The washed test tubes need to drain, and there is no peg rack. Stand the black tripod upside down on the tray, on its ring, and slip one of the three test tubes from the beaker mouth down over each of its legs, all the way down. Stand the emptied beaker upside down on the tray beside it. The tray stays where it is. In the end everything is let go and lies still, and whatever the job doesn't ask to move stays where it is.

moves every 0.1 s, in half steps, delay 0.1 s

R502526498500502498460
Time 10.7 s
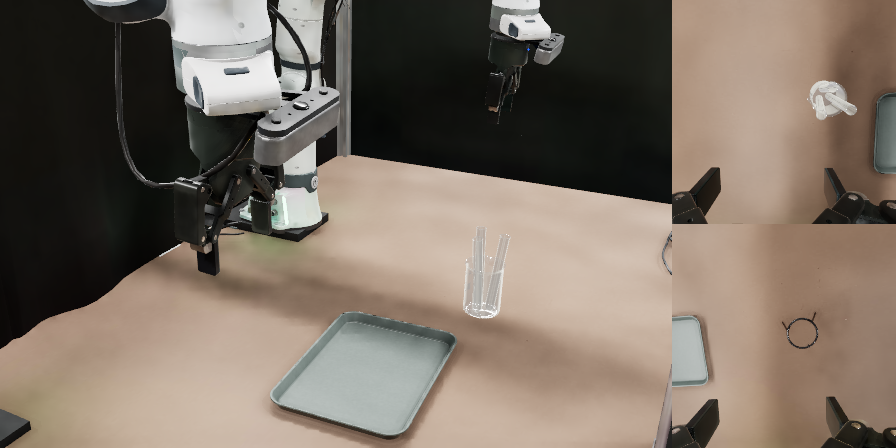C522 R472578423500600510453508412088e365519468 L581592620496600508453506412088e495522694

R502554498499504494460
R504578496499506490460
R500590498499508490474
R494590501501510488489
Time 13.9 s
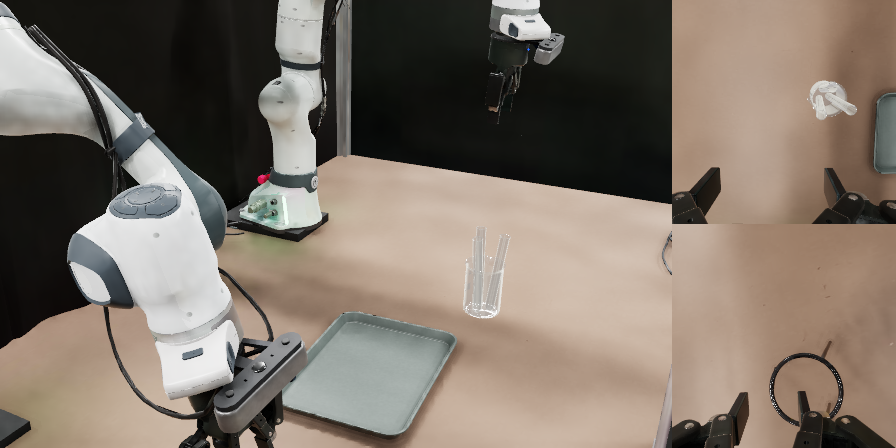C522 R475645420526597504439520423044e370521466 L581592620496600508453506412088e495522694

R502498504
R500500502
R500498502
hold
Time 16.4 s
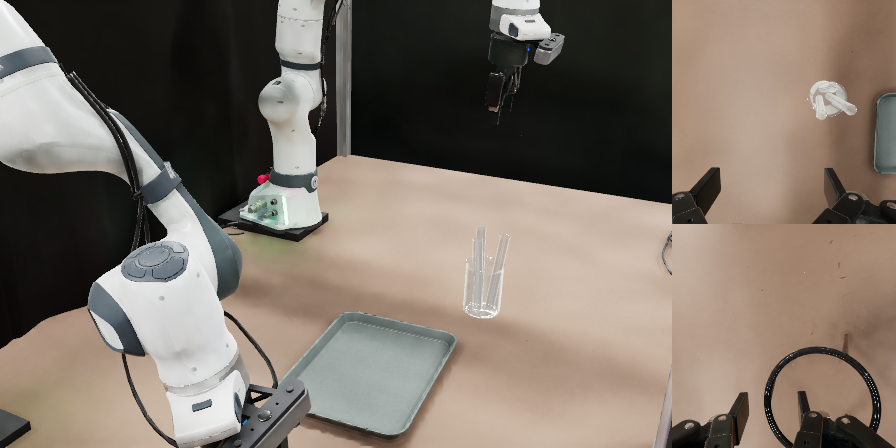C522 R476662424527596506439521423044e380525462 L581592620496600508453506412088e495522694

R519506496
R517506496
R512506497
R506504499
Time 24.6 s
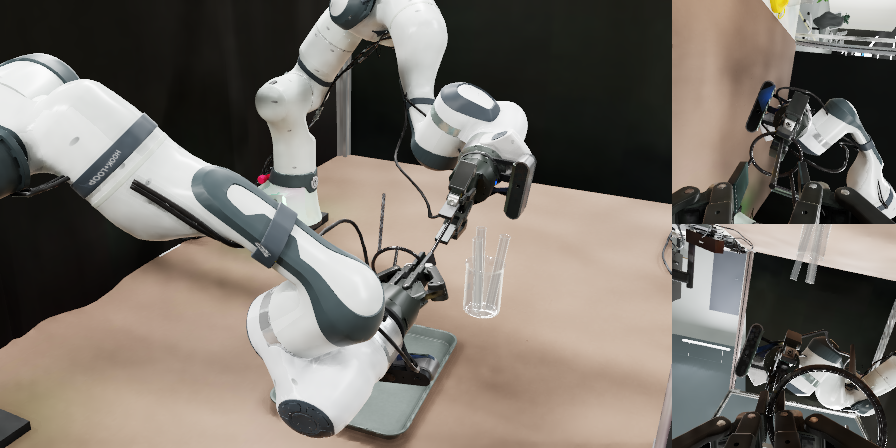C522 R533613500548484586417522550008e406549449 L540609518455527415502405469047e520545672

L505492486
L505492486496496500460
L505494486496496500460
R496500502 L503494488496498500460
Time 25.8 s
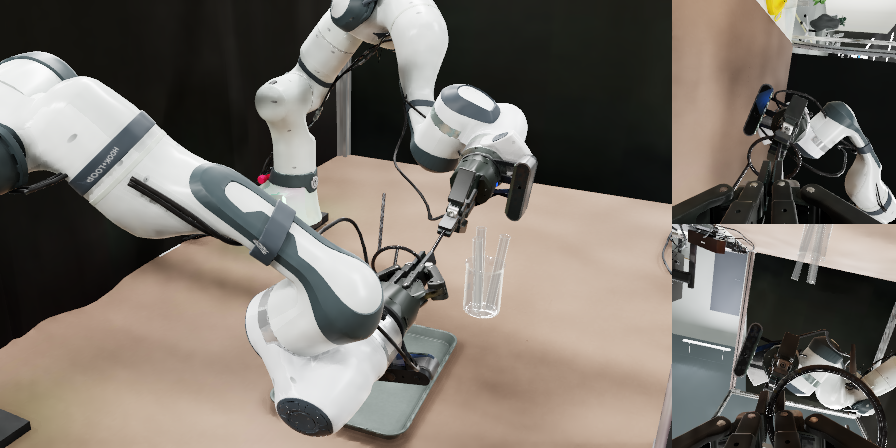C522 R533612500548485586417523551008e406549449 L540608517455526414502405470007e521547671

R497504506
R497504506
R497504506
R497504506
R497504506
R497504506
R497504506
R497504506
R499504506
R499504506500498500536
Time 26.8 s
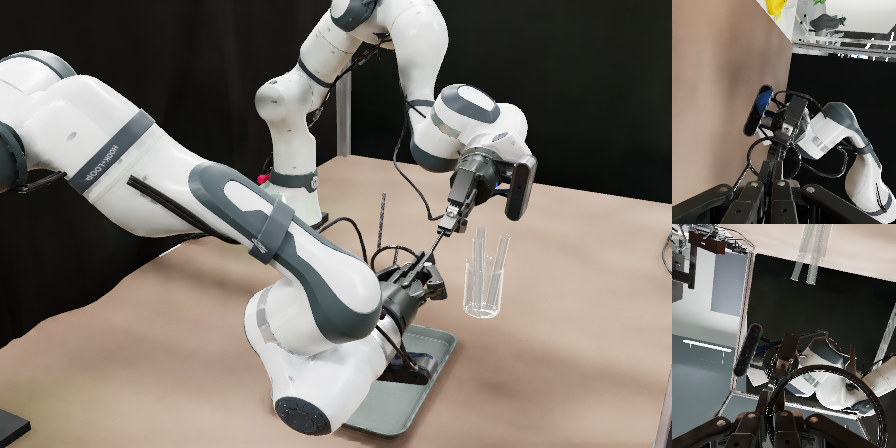C522 R532612500549485586417523551008e406548450 L540608517455526414502405470006e521547671

R499504506500498500536
R499504506500498500536
R500502498500498500524
R503498486500500498511 L496506504
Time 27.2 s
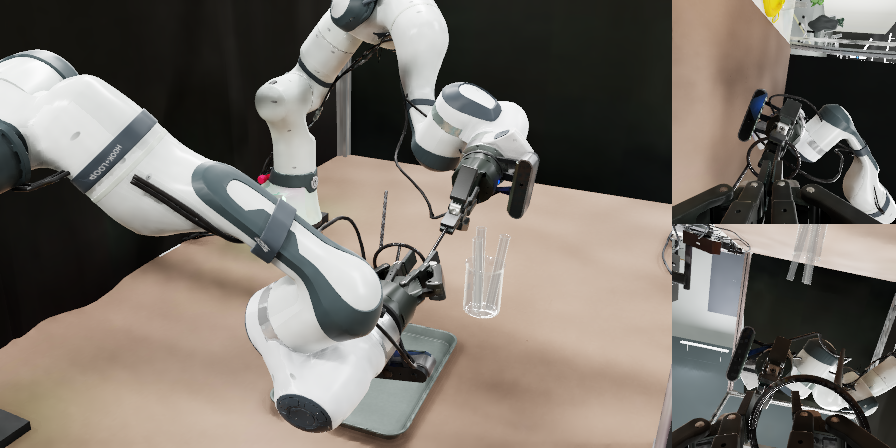C522 R532613503547485587416522549044e406548450 L541607516456525414502404471006e521547671

R506498479 L493510505
R506498481 L493510505
R505494486 L493510505
R505492492 L494508503
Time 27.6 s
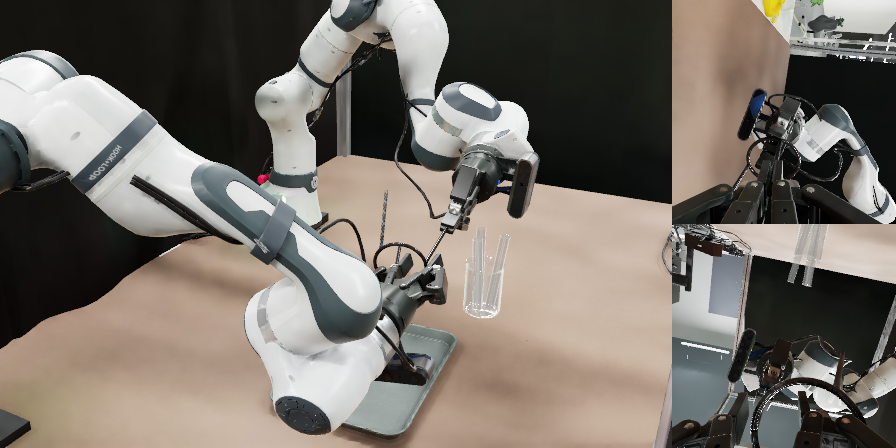C522 R532614501548486586416522550044e406548450 L541607516456526414502404471006e521547671

R502494496 L496506504
L498502502
hold
R491504489
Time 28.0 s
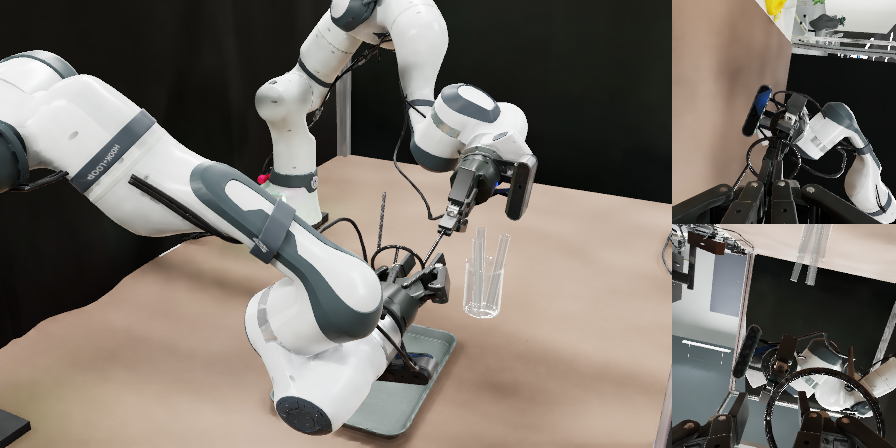C522 R532613500548485586417523550044e406548450 L540608516455526414502405470006e521547671

R483508474
R474510455
R468514442
R460520436 L494516516514500497495
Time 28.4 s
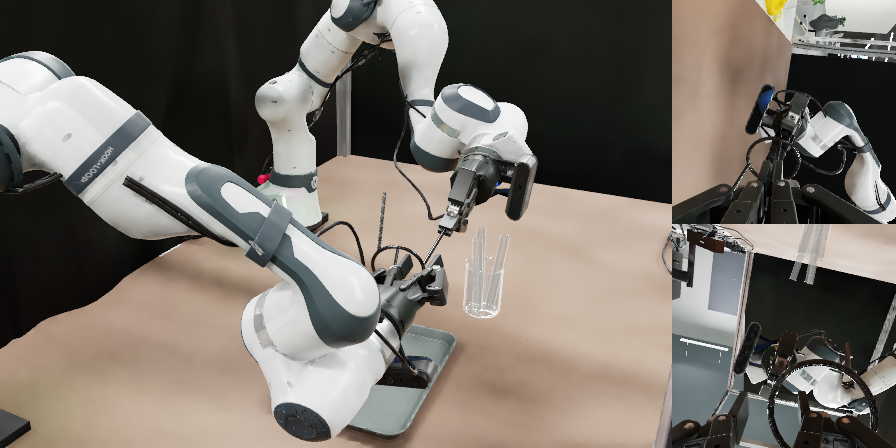C522 R530612495547485587417524550044e405548448 L540608516456526414502405470006e520546671

R456522435 L487532529527498493494
R454522437 L479548544541500488494
R454522441 L474556554550500485495
R464516462 L472558561554500483494
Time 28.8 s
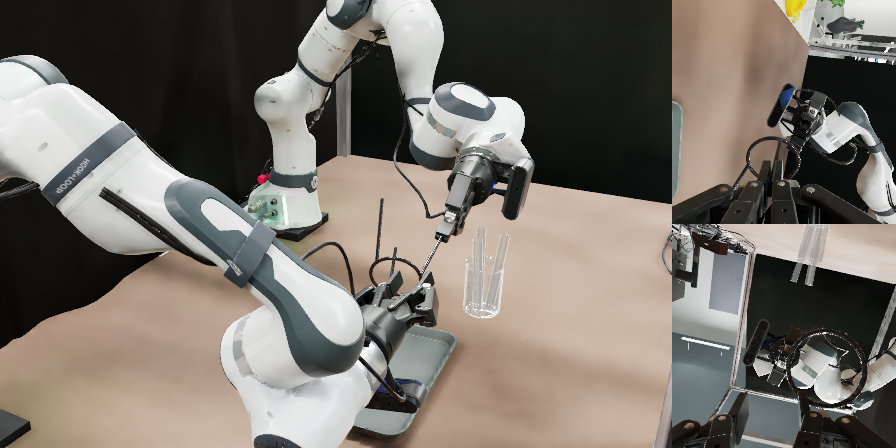C522 R525615484547484587417524550044e403549444 L539614520457539419500410456006e517543670

R476512481 L473560564554500481495
R484508500 L475564566554502481494
R489508509 L475566566554502481494
R489508509 L477568564554502483495
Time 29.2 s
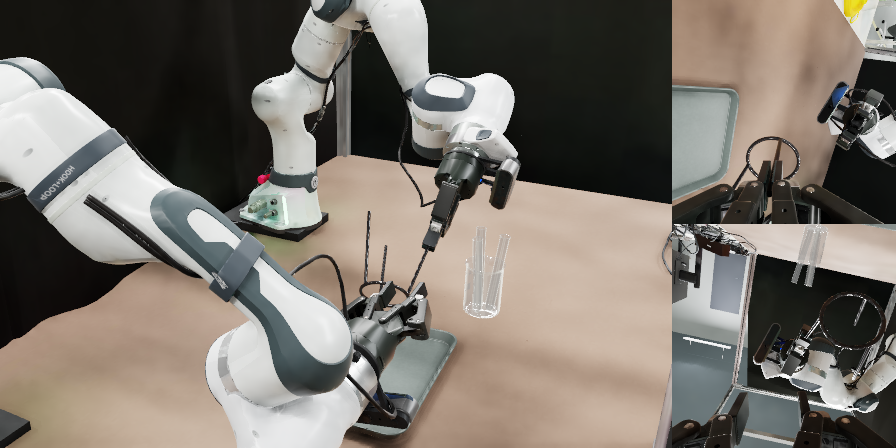C522 R523615481548484586417523550044e402549442 L535622528461563432494425434006e510538670

R489508509 L475568564554502483494
R491506509 L473568566554502485495
R493504507 L473568566556502486495
R496500504 L475568566556502486494
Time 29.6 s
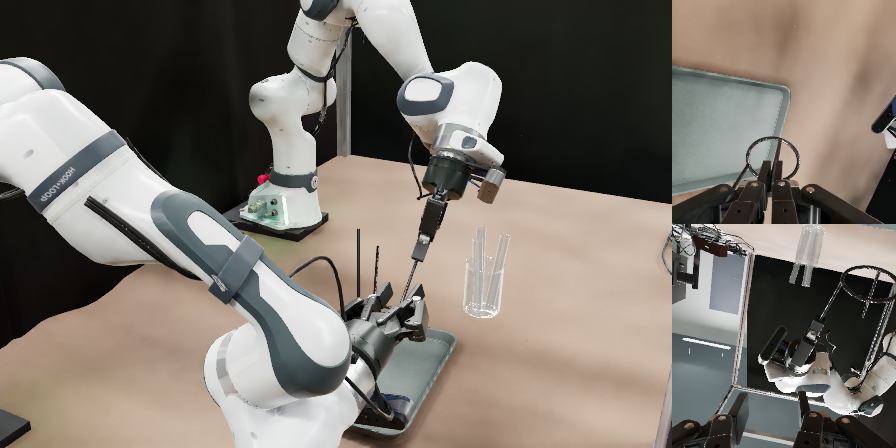C522 R522616482547484587416522550044e402549442 L531631536466581451491446416006e504537668

L477568566556504484495
L480566560554504483495
L482566556554504483495
L489566545552504485495
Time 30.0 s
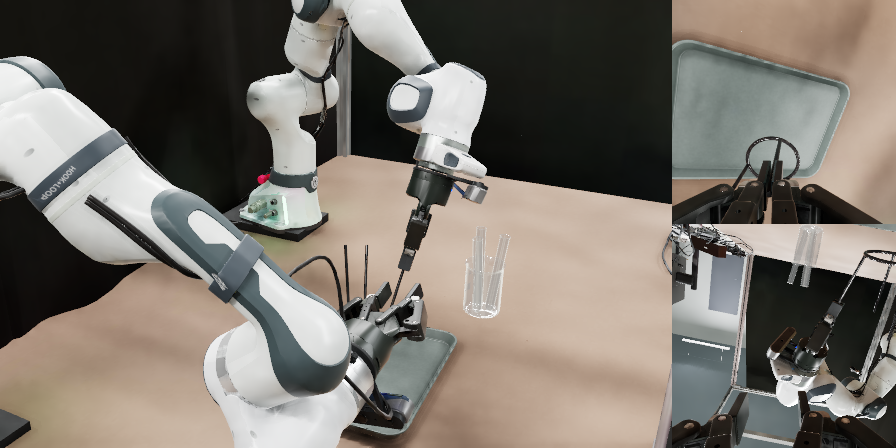C522 R522616482547484587416522550044e401548443 L527640546472593475488471405006e501537665

L495568532546504487495
L502566518539504488495
L509564507531504489494
L512558499525504491495
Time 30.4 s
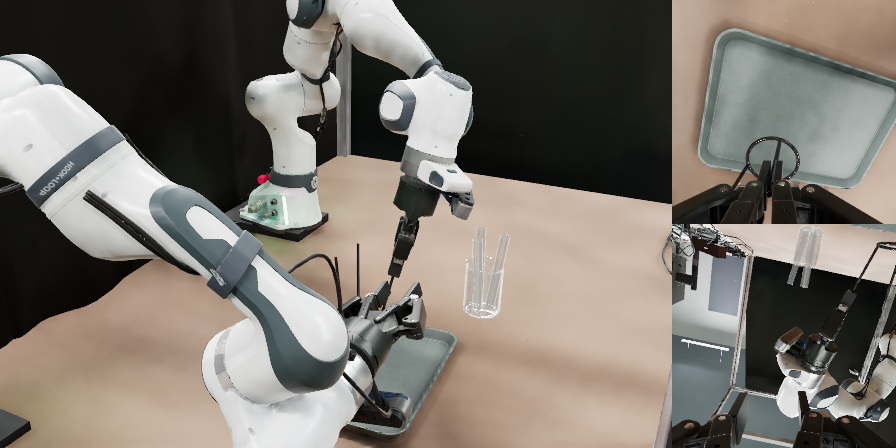C522 R522616482547485587416523549044e401548443 L524646552476597494488491401006e499539661

L514550497519504492495
L514544497517504494495
L514540499515504493495
L514538501515506493495
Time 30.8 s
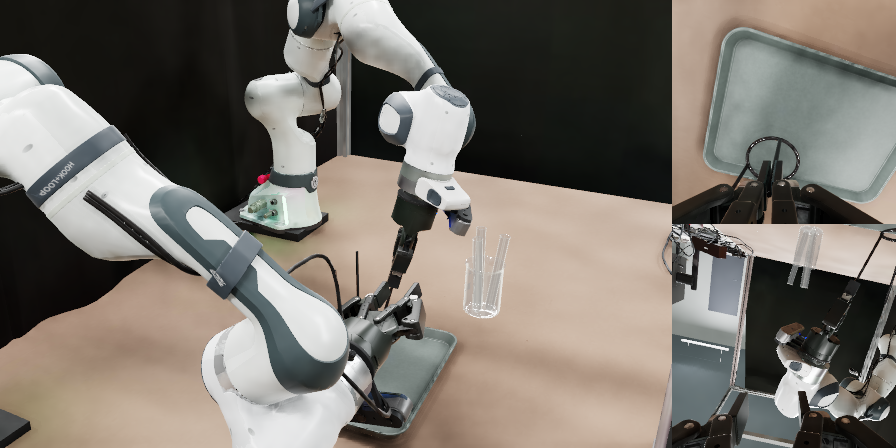C522 R522616482547485587416523549044e401548443 L524651552477597500488497401006e499543657

L512538501515506493495
L512534501513506493495
L512528499511506493495
L512524499509504493495
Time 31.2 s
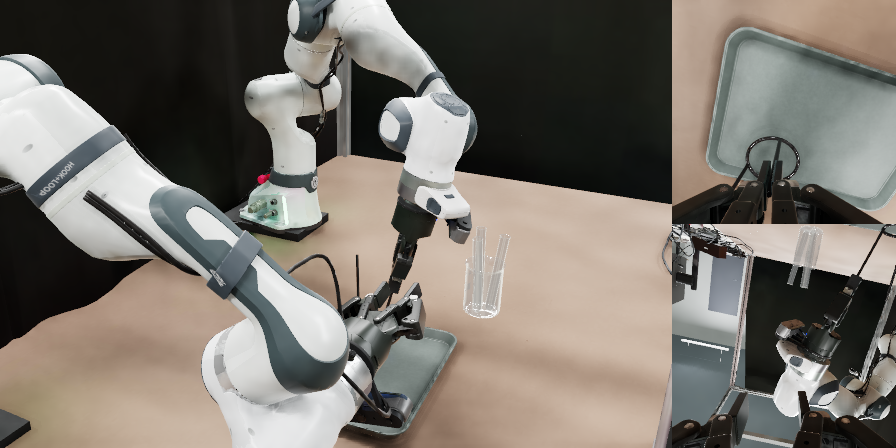C522 R522616482547485587416523549044e401548443 L524653552477597503488500401006e500545655

L512520499509504495495
L512518499507504495495
L512518499507506495495
L510518497505504494495
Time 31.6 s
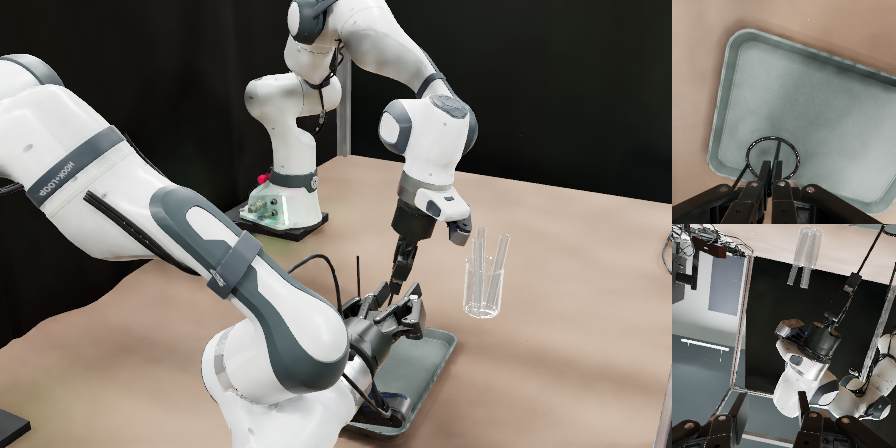C522 R522616482547485587416523549044e401548443 L525654552479598505487502401006e500546654

L504514496
L500508498
hold
L500496502
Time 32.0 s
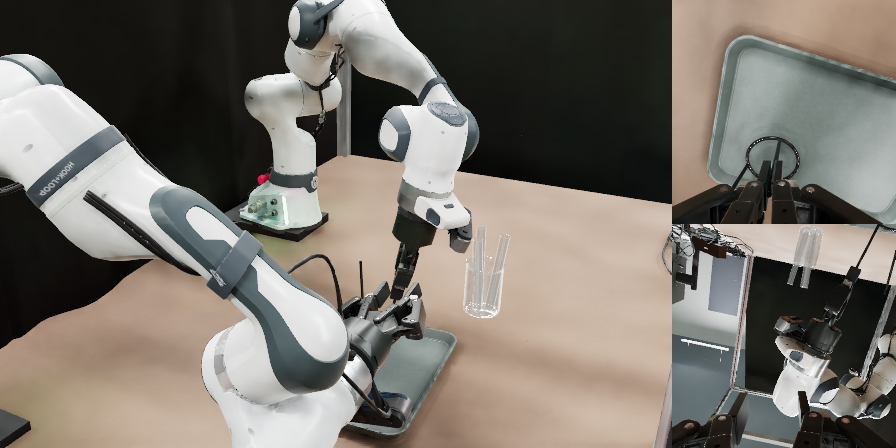C522 R522616482547485587416523549044e401548443 L525656551481598507486504401006e500548653

L500494502
L500496504
L500496504
L500498504
L500498504
L500498504
L500498504
L500498504
L500498504
L500498504
L500498504
L500498504
L497500506
L498500504
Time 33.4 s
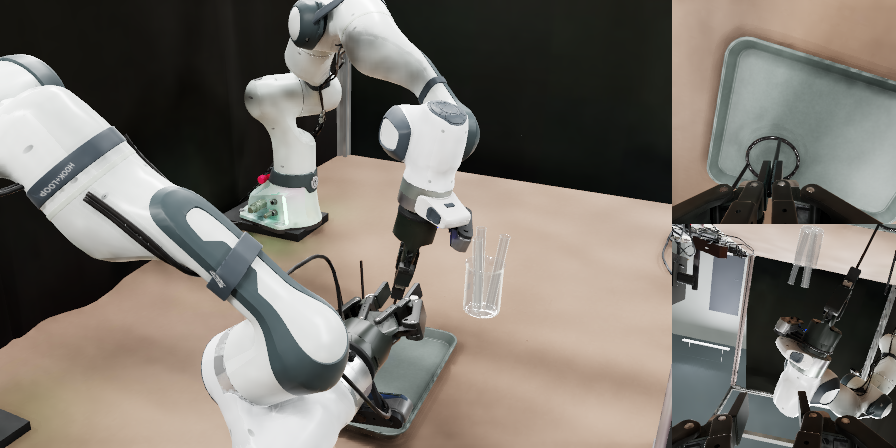C522 R522616482547484587416523550044e401548443 L526656551481598507486504401006e500548653

L498500504
hold
hold
hold
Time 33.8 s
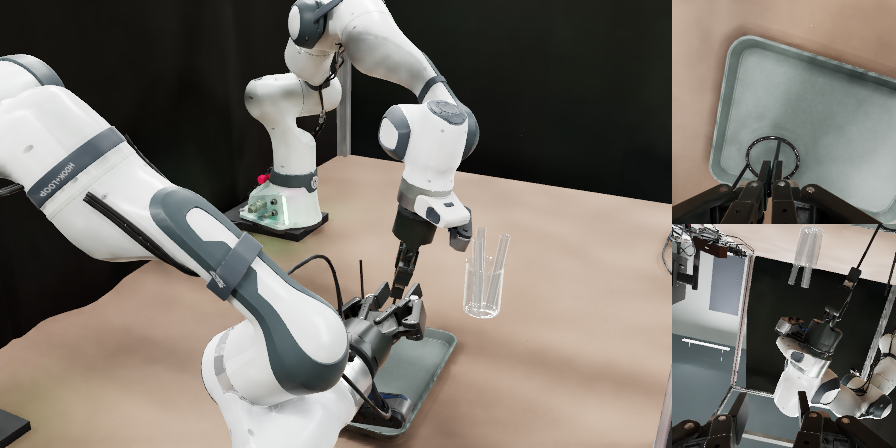C522 R522616482547484587416523550044e401548443 L526656552481598507486504401006e500548653

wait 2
L500506500
L502510502
L504514504500500502495
L504516504
L504518504
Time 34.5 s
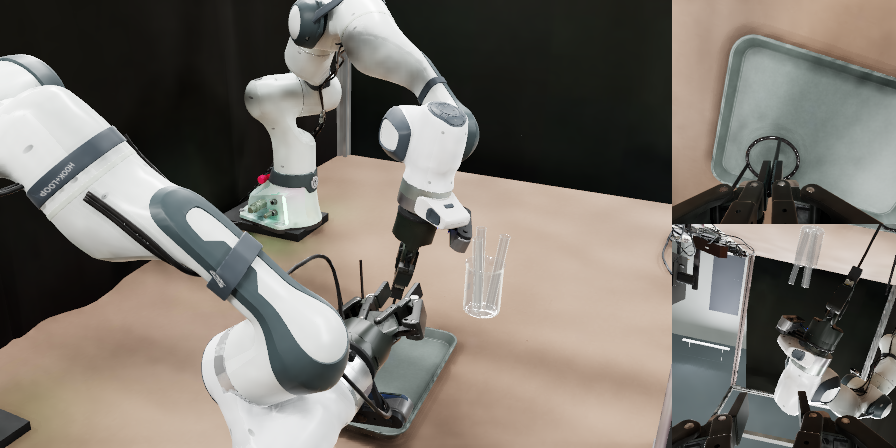C522 R522616482547484587416523550044e401548443 L526657554480598508486505401006e500547653

L504520502
L504520502
L504520502
L502520500
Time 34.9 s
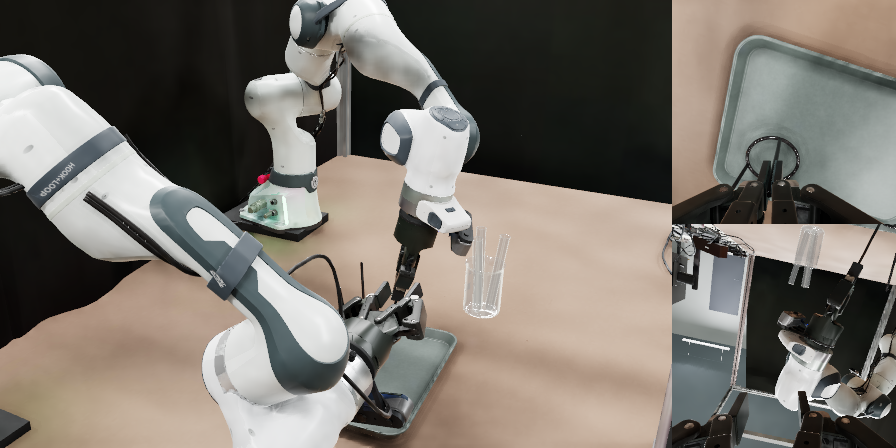C522 R522616482547484587416523550044e401548443 L526659555480598508487506401006e501547654

L502520500
L502520498
L502520496
L503522494
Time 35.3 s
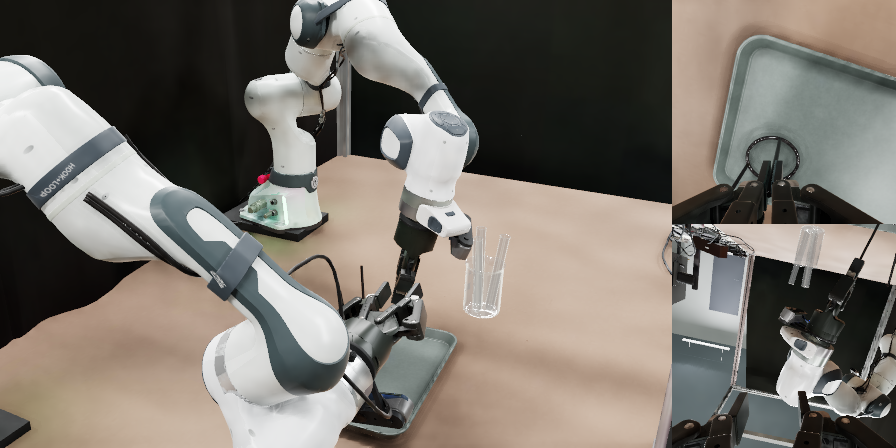C522 R522616482547484587416523550044e401548443 L527661556480598508488506401006e501547654

L503522492
L503524492
L503526490
L503526488
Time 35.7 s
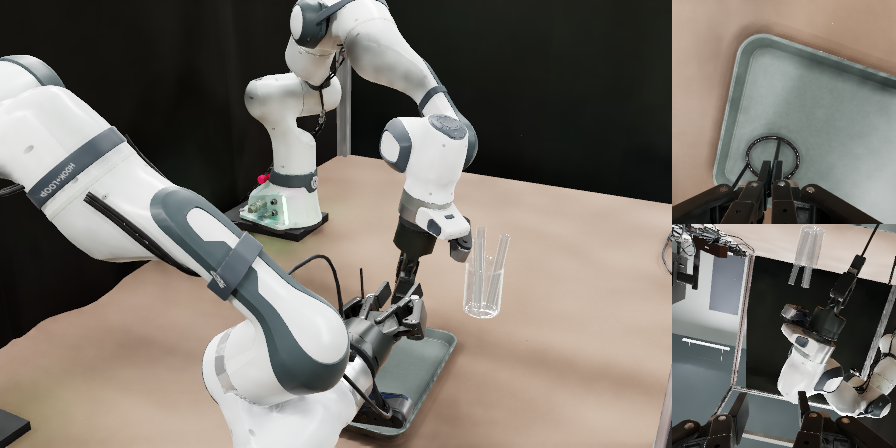C522 R522616482547484587416523550044e401548443 L526663557480598508488506401006e501547654

L503528488
L503528486
L503532486
L503536486
L503538486
L500500500500500500495
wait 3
L500500500500500500540
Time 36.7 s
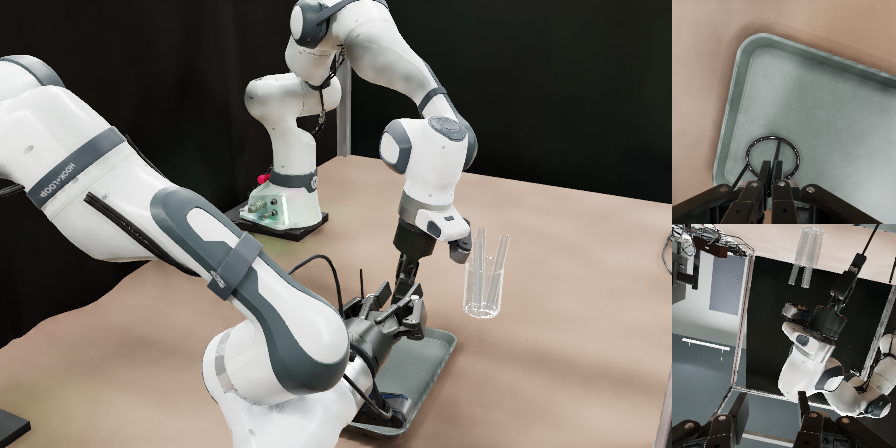C522 R522616482547484587416523550044e401548443 L526663557480598508488506401006e501547654

L500500500500500500540
L500500500500500500540
L500502500500500500526
L500502500500500500514
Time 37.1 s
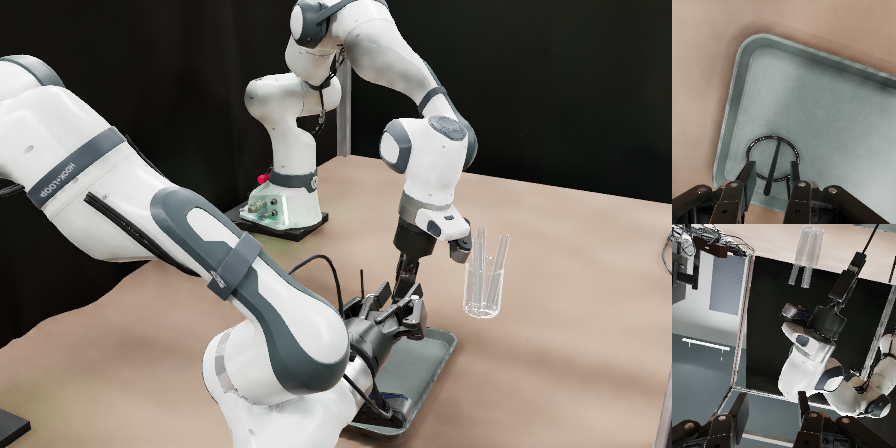C522 R522616482547484587416523550044e401548443 L526663557480598508488506401045e501547654

hold
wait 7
L504478498
L508454497
L514428497
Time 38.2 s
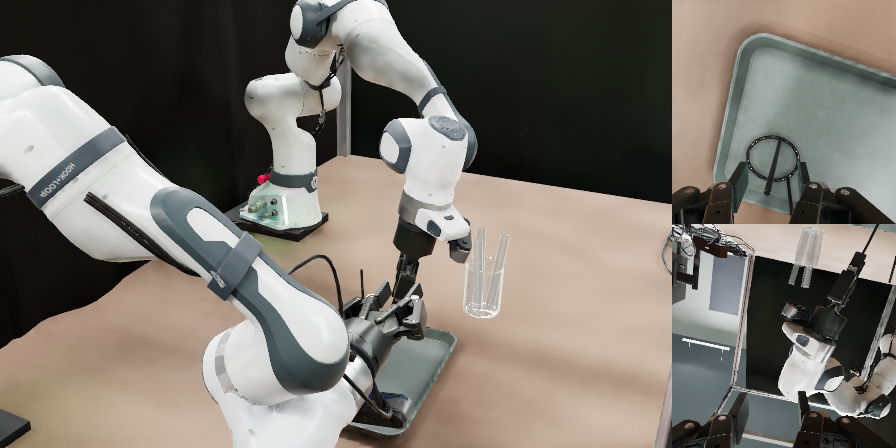C522 R522616482547484587416523550044e401548443 L527662557480598508488505401047e501546655

L520406500
L535408514500500496500
L545418527499500494500
L558444546499500492500
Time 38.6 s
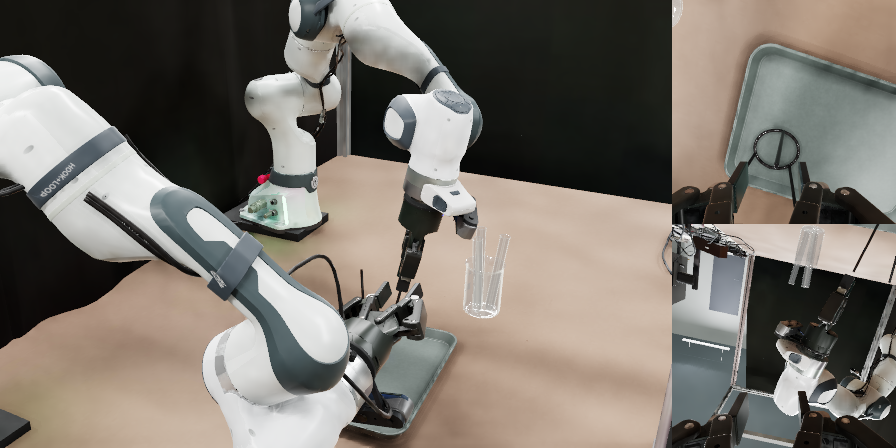C522 R522616482547484587416523550044e401548443 L530649557482598507489505401047e500543658

L566464563499500492500
L569478575499502492500
L570484578497504492500
L569484575495506489500
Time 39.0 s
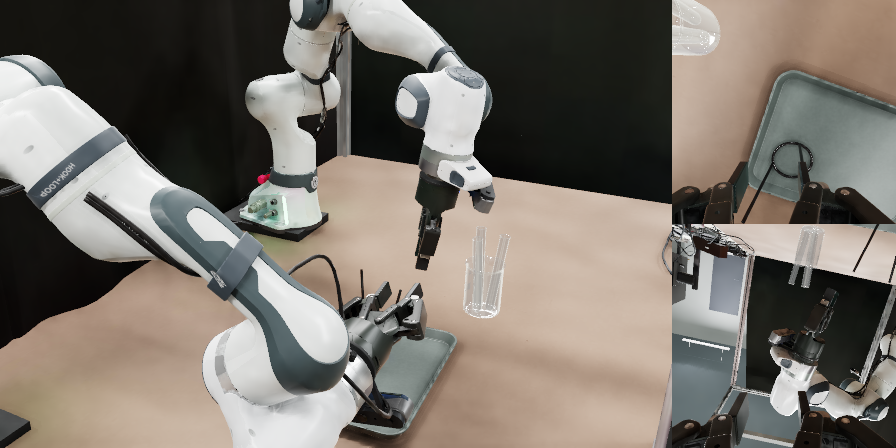C522 R522616482547484587416523550044e401548443 L541644566486599506491505400047e500538664

L567482575495506489500
L567480573495506489500
L567478573495506489500
L569478573495506489500
